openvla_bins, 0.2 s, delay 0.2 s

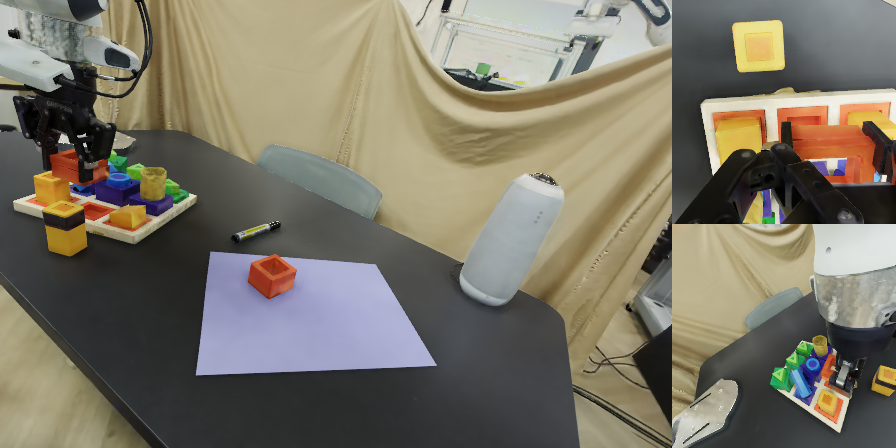R -420 -84 527, -29 86 42, -95 -32 2, 55. Camera 347, 25 -88 -41

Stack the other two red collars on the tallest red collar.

165 142 125 123 145 135 43
